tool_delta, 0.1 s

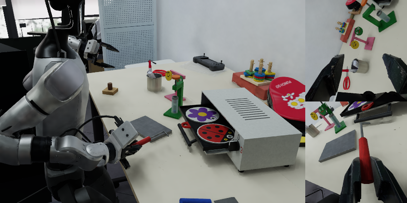R -45 458 689, 62 28 73, 59 44 -67, 15. L -149 308 1060, 94 35 0, -30 81 -50, 59. Camera 510, 0 42 91, 100 0 0

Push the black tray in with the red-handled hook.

R512483505508499522485 L500500500500500500501
